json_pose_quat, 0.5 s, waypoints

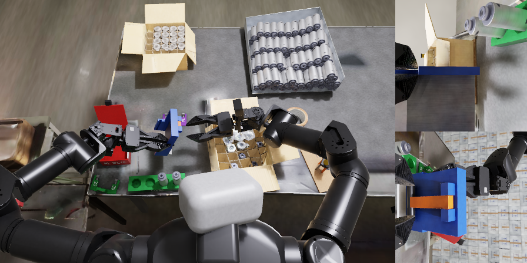R 460 79 195, -9 98 -18, 100 10 0, 43. L 403 154 200, 8 -87 -48, 100 9 0, 6. Camera -38 29 1153, 46 2 -89, 1 -100 -1
{"right": {"position": [0.460, 0.079, 0.195], "rotation": [0.475, -0.516, -0.567, -0.432], "gripper": 0.043}, "left": {"position": [0.403, 0.154, 0.200], "rotation": [0.378, 0.580, 0.634, -0.344], "gripper": 0.006}}

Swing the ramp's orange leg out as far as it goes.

{"right": {"position": [0.462, 0.078, 0.196], "rotation": [0.477, -0.516, -0.565, -0.433], "gripper": 0.044}, "left": {"position": [0.403, 0.154, 0.204], "rotation": [0.381, 0.580, 0.632, -0.344], "gripper": 0.000}}
